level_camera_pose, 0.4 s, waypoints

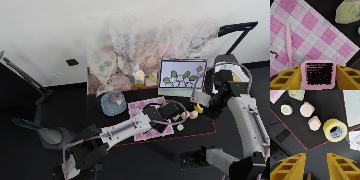R 323 735 209, 1 100 1, 42 -1 91, 35. L 100 824 176, 18 97 17, 77 -3 -64, 51. Camera 882, -1 92 39, 100 1 0
R581684302501600501542499591035 L525706294518597517577497436051

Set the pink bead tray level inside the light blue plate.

R581684302501600501542499591036 L525705294518597517577497436041
